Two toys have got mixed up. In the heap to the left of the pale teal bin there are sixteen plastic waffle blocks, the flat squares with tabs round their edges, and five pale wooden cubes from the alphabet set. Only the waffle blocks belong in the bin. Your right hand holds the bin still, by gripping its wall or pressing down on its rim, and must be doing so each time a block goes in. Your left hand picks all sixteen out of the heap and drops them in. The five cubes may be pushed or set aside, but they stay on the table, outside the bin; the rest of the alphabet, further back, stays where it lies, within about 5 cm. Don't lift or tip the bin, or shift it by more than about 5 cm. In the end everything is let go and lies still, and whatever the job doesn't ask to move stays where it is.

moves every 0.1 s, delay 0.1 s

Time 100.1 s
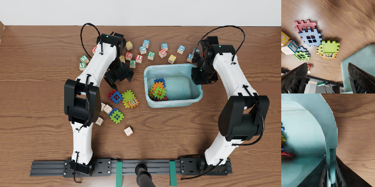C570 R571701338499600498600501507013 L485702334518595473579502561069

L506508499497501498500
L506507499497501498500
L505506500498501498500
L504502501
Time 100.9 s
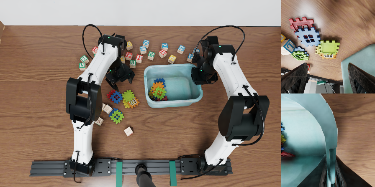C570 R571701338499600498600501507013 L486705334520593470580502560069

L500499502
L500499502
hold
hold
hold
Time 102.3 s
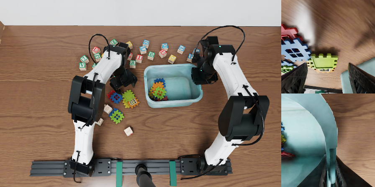C570 R571701338499600498600501507013 L489717333521594474580499560069

L500510489496498501500
L499509489496498501500
L499507490496498501500
L498506491496498501500
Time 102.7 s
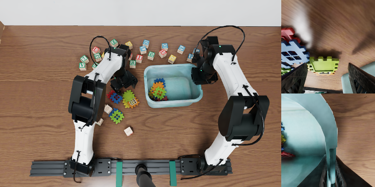C570 R571701338499600498600501507013 L490719333521594474580499560069

L499506491496498501500
L499506491497498501500
L499504492497499501500
L499502496
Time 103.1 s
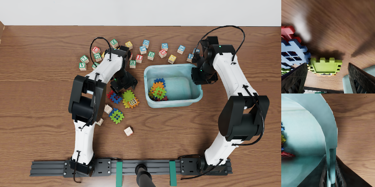C570 R571701338499600498600501507013 L489720331521594472580501561069

hold
hold
L499499499500500500468
L498499498500500500468
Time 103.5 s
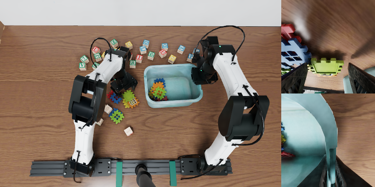C570 R571701338499600498600501507013 L490721331521594471579501561061

L497499499500500500485
L497498499500500500489
L498483500500500500489
L498468500500500500489
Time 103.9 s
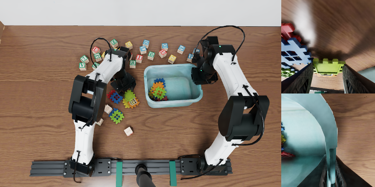C570 R571701338499600498600501507013 L490720330521593470579502561049

L500445503
L504426510506500499490
L509415513514502497490
L513411514521505495490
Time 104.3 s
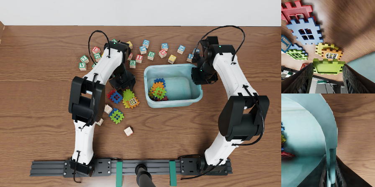C570 R571701338499600498600501507013 L489708328519592465579507561049

L528420512529512495490
L540431510534518497490
L554457508538522499490
L561475510540523499490
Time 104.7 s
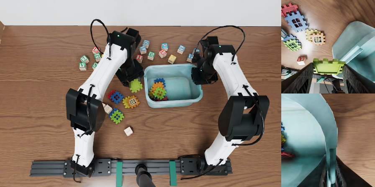C570 R571701338499600498600501507013 L501687332522597488586487549049

L554493505536520501490
L545504503531517503490
L530507503521510505490
L520503504512504505490
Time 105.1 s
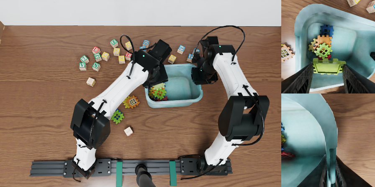C570 R571701338499600498600501507013 L525688334527595518593470520049

L507496507508500504490
L501496510506499503490
L499492511506499501490
L500490510505499500490
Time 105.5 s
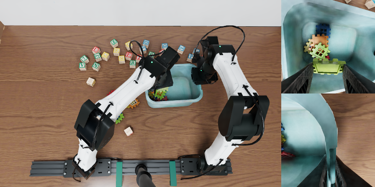C570 R571701338499600498600501507013 L528691333524595521595473516049

L500490509505499500490
L500490509505499500490
L500491507504499500490
L500493505
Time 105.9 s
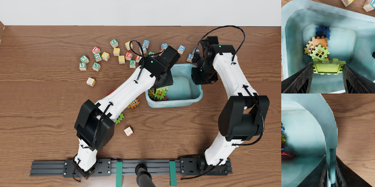C570 R571701338499600498600501507013 L528690334524594523595472516049

L500496503
L500498502
L500498501
hold
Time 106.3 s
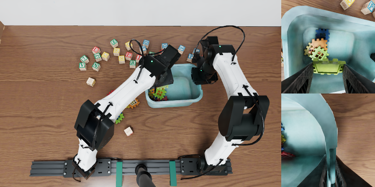C570 R571701338499600498600501507013 L528689335523594525595472516049

hold
hold
L490495499500500500521
L481491499500500500521
L460486495496494502514
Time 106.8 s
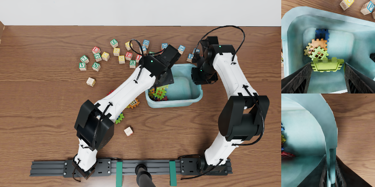C570 R571701338499600498600501507013 L528689335523594525595472516062

L439480493492488503500
L423484490488481505500
L419491490486477505500
L422514485484474505500
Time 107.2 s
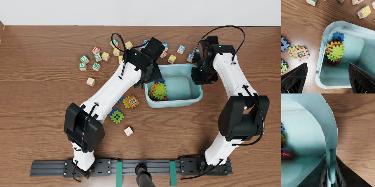C570 R571701338499600498600501507013 L509683335515597521593479531069

L428533483483473505500
L440547479483474506500
L450552478484475506500
L462544482489481504500
